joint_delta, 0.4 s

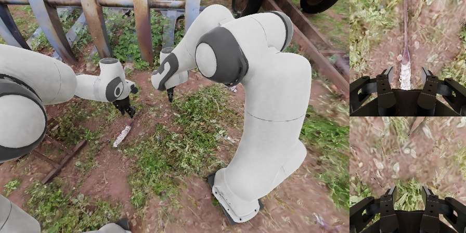R joints 7 27 -1 -120 0 146 -108, 579 -222 92, -1 -1 -100, 94 -35 -1, 44. L joints -6 25 -17 -116 14 134 -27, 530 67 129, -8 8 -99, -77 -64 1, 50. Camera -1 -1 802, 51 -22 -83, -40 -92 0

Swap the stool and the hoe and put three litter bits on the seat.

R488538503510500531481499 L487591512535517609482494
